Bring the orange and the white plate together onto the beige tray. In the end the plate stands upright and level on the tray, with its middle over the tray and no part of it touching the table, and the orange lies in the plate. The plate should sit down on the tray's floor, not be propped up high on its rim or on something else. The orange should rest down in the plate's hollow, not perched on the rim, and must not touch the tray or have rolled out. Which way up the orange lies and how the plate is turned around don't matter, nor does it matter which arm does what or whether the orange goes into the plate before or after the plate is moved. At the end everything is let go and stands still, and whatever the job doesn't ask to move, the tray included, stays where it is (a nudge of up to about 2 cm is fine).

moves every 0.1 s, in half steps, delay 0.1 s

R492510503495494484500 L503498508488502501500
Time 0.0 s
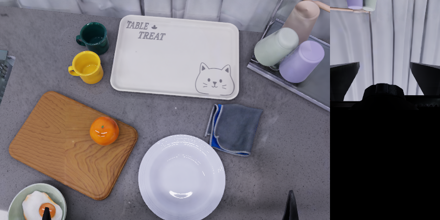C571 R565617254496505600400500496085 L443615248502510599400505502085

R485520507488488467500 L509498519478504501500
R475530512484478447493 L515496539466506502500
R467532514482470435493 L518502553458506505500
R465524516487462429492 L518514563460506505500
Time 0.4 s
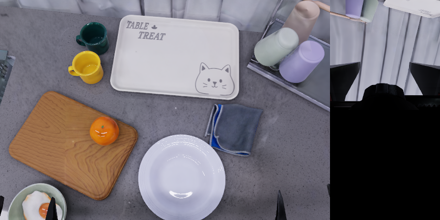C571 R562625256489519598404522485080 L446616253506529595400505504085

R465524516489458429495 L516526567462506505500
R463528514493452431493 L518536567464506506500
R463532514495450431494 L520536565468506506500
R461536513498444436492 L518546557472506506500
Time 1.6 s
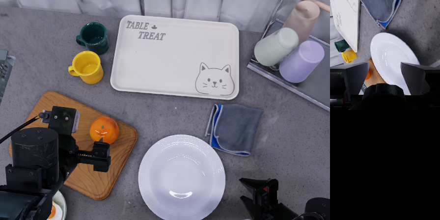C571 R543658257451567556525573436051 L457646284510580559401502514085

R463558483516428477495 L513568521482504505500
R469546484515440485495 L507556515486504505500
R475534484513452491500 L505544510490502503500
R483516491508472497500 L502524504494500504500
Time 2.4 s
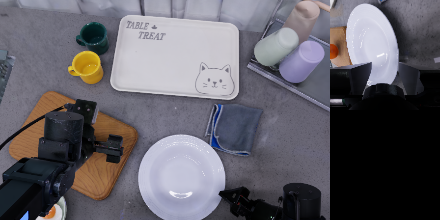C571 R537670253440571537562571466043 L460659288509587549401500517085

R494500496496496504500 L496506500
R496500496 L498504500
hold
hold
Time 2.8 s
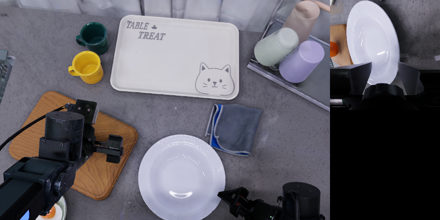C571 R536670253438570535561571466043 L460660288508587548401500517085

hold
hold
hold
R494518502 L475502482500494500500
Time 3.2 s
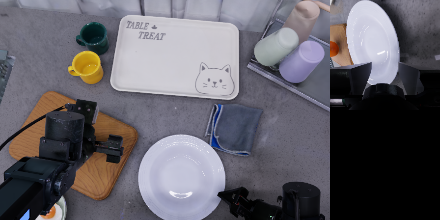C571 R536670253438570535561571466043 L460660288508587548401500517085

R490534503 L450504465500488500500
R492522505 L460500473502490498500
R493516510504504498493 L461498479504490498500
R491522509502504498493 L452502473504488498500
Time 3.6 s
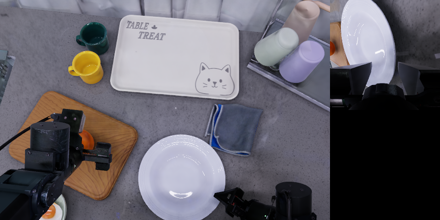C571 R534674253437570534561571466042 L452661283505588548401500510085

R495520508 L454504475502488498500
R493518512502502498494 L478522503502494498500
R487520513502502498494 L498542526
R485520511502502500491 L504550532
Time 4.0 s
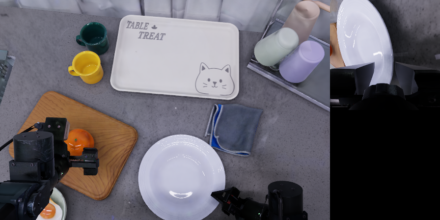C571 R533679254438570534561571465033 L445665280501588548400499504085

R485516513502504500493 L504544534
R485514515502504498492 L504534530
R485512513500502498495 L504528524
R487512511500502498493 L503524522
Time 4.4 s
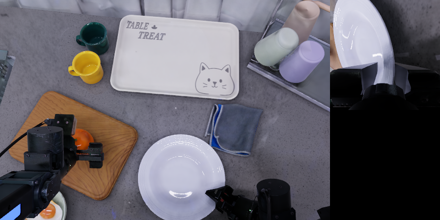C571 R529682255438570534561571465022 L445674285501588548400499504085

R485510511500502500495 L503524520
R491506509502502500481 L503514512502502498460
R498500506502502500483 L504504506502502498460
R504502502500504498487 L504498504502500498460
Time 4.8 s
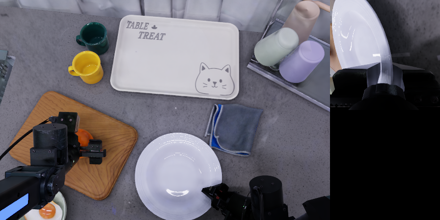C571 R527683257436569535560572466013 L445678287501588548400499504072

R506506498498504496488 L502498504502500498460
R506508498498504496488 L502498502502500500460
R506508498498504494490 L504498502502502500460
R504484498502502500490 L502474500
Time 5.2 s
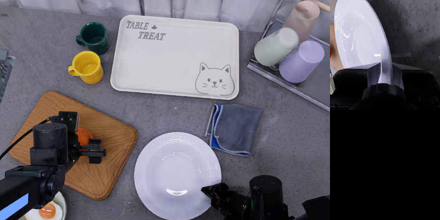C571 R526682258436568535560573467013 L445678288501587549400499504070

R502460500504502506490 L502448498
R496442502507502513490 L502422496
R494436500507502517491 L501414492
R490440501507498518493 L501430490
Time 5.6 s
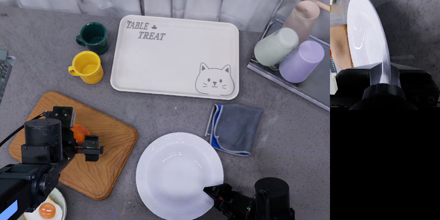C571 R527676257436567538558574466009 L445667288501587550400499504070

R481434513513494521493 L501448490
R480454507509492517493 L501474492
R482472503505492512493 L500488496
R484478503505494510493 L500496498
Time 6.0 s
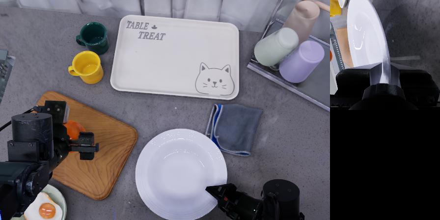C571 R527670257433563540554578467008 L445659287501587549400499504070

R484476505507494511493 L500496500
R485476507509494511493 L502494500
R485476509509494511493 L502494500
R488480505507494509493 L500496502
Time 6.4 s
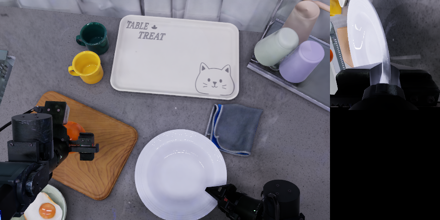C571 R526669257432562540553579468008 L445659287502587549400499504070

R492488503504496504493 L500498500
R496494504
hold
hold
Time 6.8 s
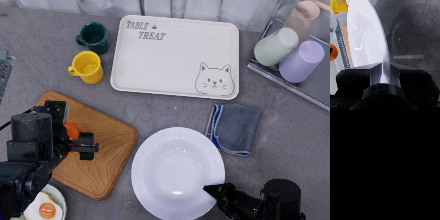C571 R525668258430559540551581471008 L446658287502587549400500504070

hold
R496498526500504502493
R492498554502510502493
R488498583500516502493
R487500601500520500493
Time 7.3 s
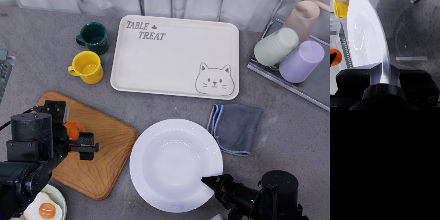C571 R524666265430557542549582470008 L446658287502587549400500504070

R488502615500524500493
R490504618498526500493
R490506620498528500493
R488504621498528500493
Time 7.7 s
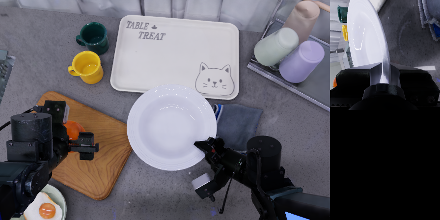C571 R520665287434555552543584466008 L446658287502587549400500504070

R490504622498528500493
R492504624498528500493
R492504624498528498493
R492504624500528498493
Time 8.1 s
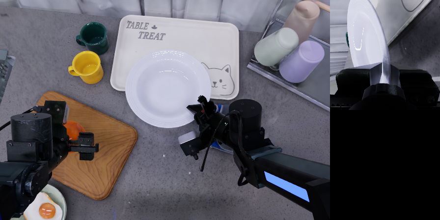C571 R516665311442554561537584461008 L446658287502587549400500504070

R490506616500526500493
R493506608500526500493
R499526580492522495493
R500546556487516489493
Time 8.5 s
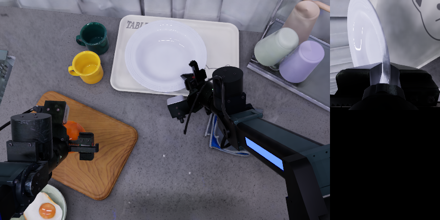C571 R513665332449553568530585456008 L446658287502587549400500504070

R504560528483510487493
R507562511483508485493
R508550507485506485493
R508540507489506487493
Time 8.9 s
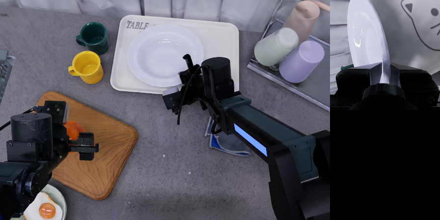C571 R512675337455563563533577446008 L446658287502587549400500504070

R508534507491504487493
R510540503489504485493
R514540497489506487516
R517540489489506489516
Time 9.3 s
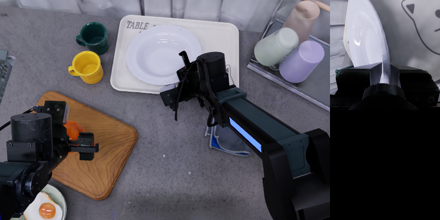C571 R511677339457566561536575444010 L446658287502587549400500504070

R517538489491506489511
R514526495495506492500
R514520497497506492500
R512520497497506492500
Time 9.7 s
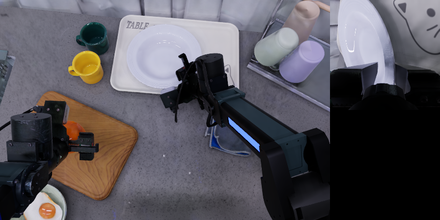C571 R512679338458569559537572442023 L446658287502587549400500504070

R508516497496504494500
R506510498
R504504500
hold
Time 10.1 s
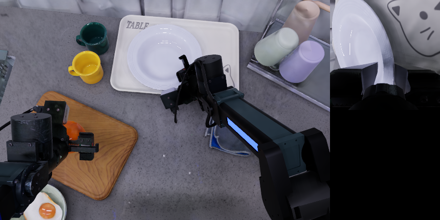C571 R513681338461571559538570440023 L446658287502587549400500504070

hold
R507496488500500500513 L521502521504502498490
R512490477500500500513 L539506543508506499490
R518466467500500500513 L565508573514510497490
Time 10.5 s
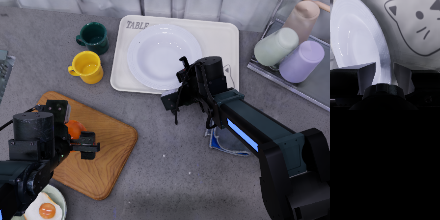C571 R514682336462572558538570439032 L448659289503587550400500506070

R524442468504500502508 L576508589516510497490
R536434468504500502512 L586508598518512495490
R544436465502498502509 L586510598520512497490
R571434461502498502519 L586512598520512497490
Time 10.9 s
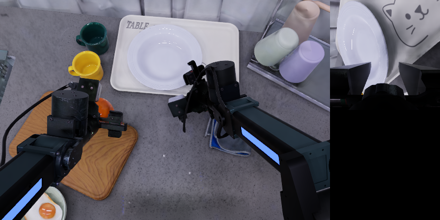C571 R519673329462572559538570439048 L463661305510581557401501516070

R591428458502498502515 L585510600518512497490
R601424461502498500521 L585510600518510497490
R597426458500498500514 L586512596518512497490
R573444463498496502513 L586516594518512497490
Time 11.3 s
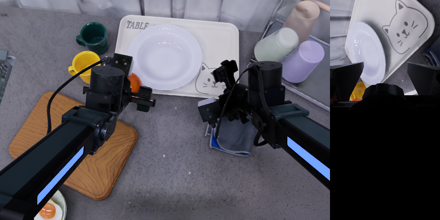C571 R537659322463571560538571440074 L480663324518574565403501525070

R552460469498496502508 L586516594518512497490
R522482477 L575522581514512497490
R503492486 L564530568510510499490
R497498492 L540544555504506500490
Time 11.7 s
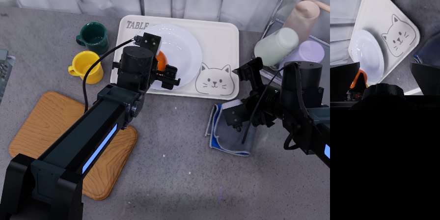C571 R547652318463571560538571440084 L496665342524565572405500532070

R496496494 L529556546
R496496496 L518558533
R496496496 L513556521
R498496496 L509546513
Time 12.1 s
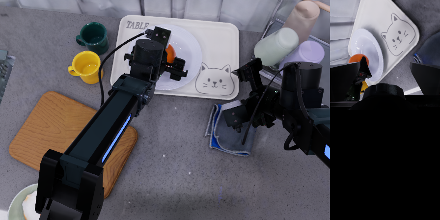C571 R546652318462571559538571440084 L501673351526564573406500533070

L506542506
L504528500500500500516
L502518498500500500516
L504510500500500500512
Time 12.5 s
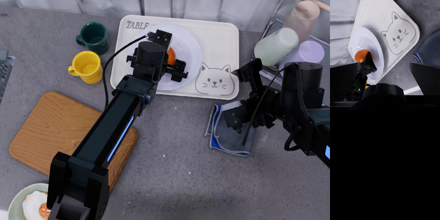C571 R546652317461571559538571440084 L501679353526564572406500533077

L504506500
L502510498
L502516496
L502514496
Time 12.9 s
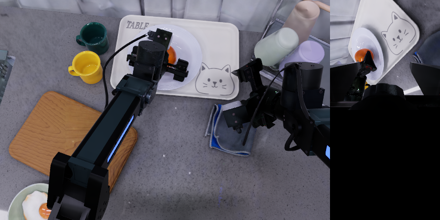C571 R546652317461571559538571440084 L502678353526564572406500534084

L495490478
L487464461
L483436457506500498500
L482420463510500497500
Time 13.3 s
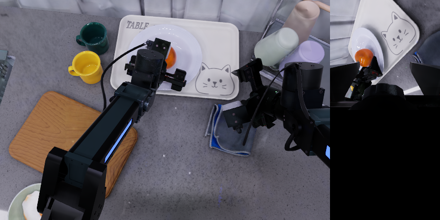C571 R546652317461571559538571440084 L500679345525568569406500534084

L471422452508500497500
L460426443
L446418436
L440410432506500498500
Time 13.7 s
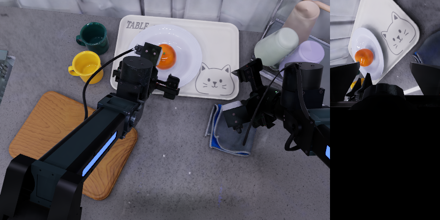C571 R546652317461571559538571440084 L493666334525566571406500534084

L442412432
L446416434
L457436449
L468452462
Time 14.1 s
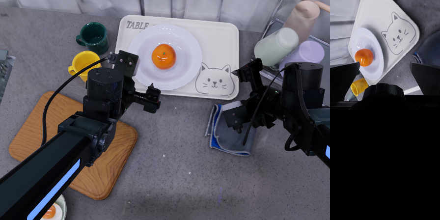C571 R546652317461571559538571440084 L482651321525565572406500533084

L483476479
L495486492
L498492498
L498492500
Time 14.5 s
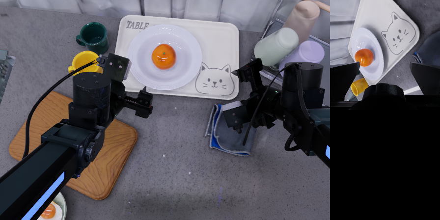C571 R546652317461571559538571440084 L480647317526564572406500534084

L500490500
L500490500
L498492500
hold
hold
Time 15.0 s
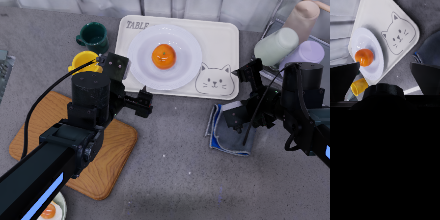C571 R546652317461571559538571440084 L480646317526564572406500534084

hold
hold
hold
hold
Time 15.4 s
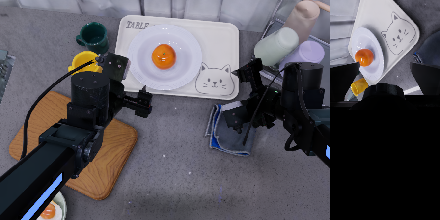C571 R546652317461571559538571440084 L479646317526564572406500534084

hold
hold
hold
hold
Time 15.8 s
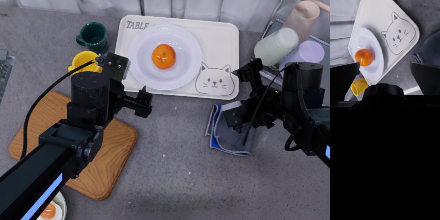C571 R546652317461571559538571440084 L479646317526564572406500534084

hold
hold
hold
hold
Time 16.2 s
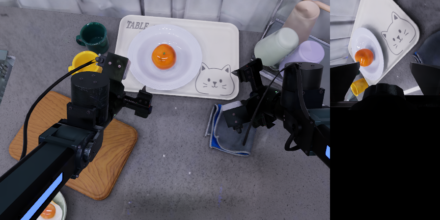C571 R546652317461571559538571440084 L479646317526564572406500534084

done
